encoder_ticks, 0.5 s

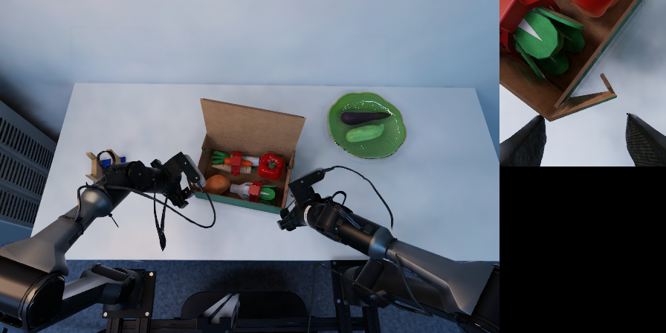R joints 49 69 -32 -17 37 36, 178 -139 94, 31 16 -94, 43 -90 -1, 59. L joints -17 79 -39 -26 37 56, 244 160 94, 20 -31 -93, 82 58 -2, 57. Camera -2 -2 863, 36 -2 -93, -1 -100 2
2602,2832,1688,1857,2467,2456,59,1852,2951,1605,1750,2465,2684,57

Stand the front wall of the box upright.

2564,2855,1675,1882,2435,2396,59,1855,2985,1568,1735,2466,2694,58
